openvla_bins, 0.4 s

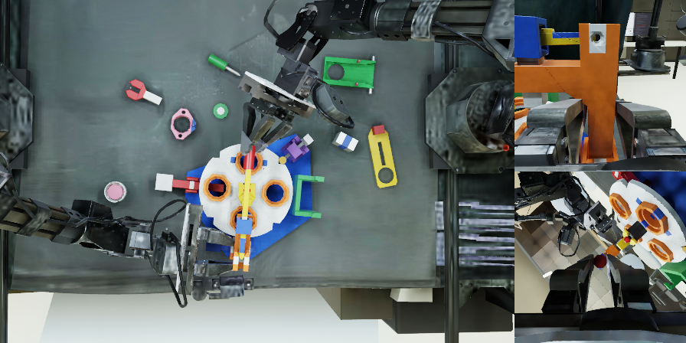R -10 -35 695, -44 87 22, 62 12 78, 16. L -33 142 753, 99 14 6, -14 99 -4, 24. Camera 852, 6 -3 -100

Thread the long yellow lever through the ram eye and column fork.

126 146 127 128 128 131 0 128 128 128 128 128 128 0
